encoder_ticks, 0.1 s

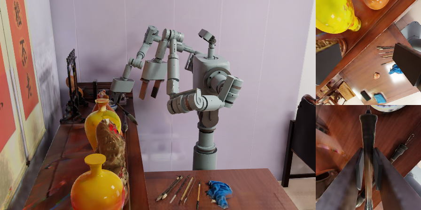R joints 20 86 -18 -83 -89 -78 -45, 592 -143 362, 34 -10 -94, -80 -55 -23, 14. L joints -20 47 128 106 65 141 -34, 417 404 584, 28 1 -96, -66 -73 -20, 88. Camera 521 1836 1059, -10 -93 -34, -99 11 0
2272,3022,1846,1100,1031,1166,1538,14,1819,2584,3506,3258,2784,3649,1665,88

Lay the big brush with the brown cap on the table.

2185,2977,1930,1075,1037,1108,1667,0,1819,2584,3506,3258,2784,3649,1665,88
